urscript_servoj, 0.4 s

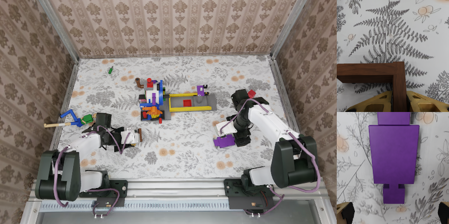R joints 10 79 51 -61 -1 -92, 215 -267 72, 0 1 -100, 98 20 0, 76. L joints -3 72 24 -21 38 78, 208 189 28, 22 -63 -74, -97 -9 -21, 11. Camera -158 1 948, 49 3 -87, 0 -100 -3
servoj([0.1706, 1.3840, 0.8947, -1.0728, -0.0185, -1.6088]) # right
rq_move(46) # right
servoj([-0.0505, 1.2581, 0.4112, -0.3711, 0.6611, 1.3675]) # left
rq_move(226) # left

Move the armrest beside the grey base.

rq_move(44) # right
servoj([-0.0398, 1.3230, 0.3964, -0.2503, 0.7092, 1.3594]) # left
rq_move(255) # left
